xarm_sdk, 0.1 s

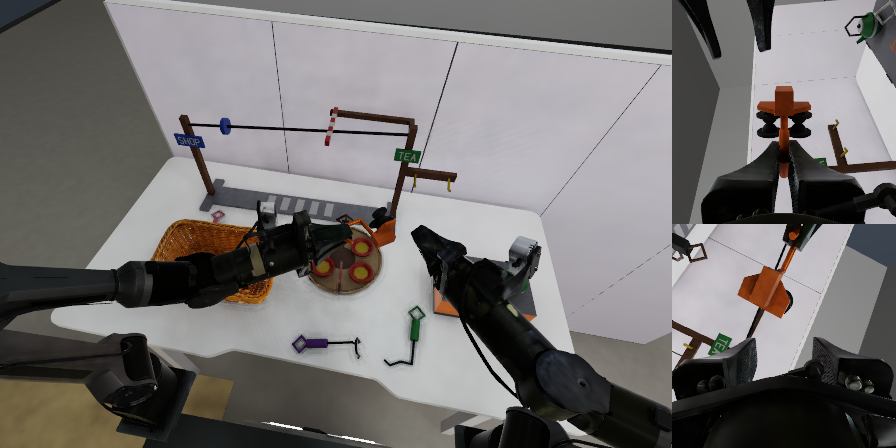R 208 -119 363, 80 59 -10, -18 40 90, 45. L 227 4 327, 56 -83 -2, 6 6 -100, 6. Camera -95 -26 758, 62 8 -78, 17 -98 3
right.set_servo_cartesian([207.7, -119.2, 363.3, 96.6, 25.3, 128.9])
right.set_gripper_position(386)
left.set_servo_cartesian([227.2, 3.8, 327.2, -91.2, 4.8, -146.1])
left.set_gripper_position(54)

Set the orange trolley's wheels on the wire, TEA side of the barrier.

right.set_servo_cartesian([202.6, -116.7, 373.2, 95.2, 18.7, 126.8])
right.set_gripper_position(377)
left.set_servo_cartesian([235.4, -6.4, 343.5, -84.7, 0.3, -147.1])
left.set_gripper_position(0)
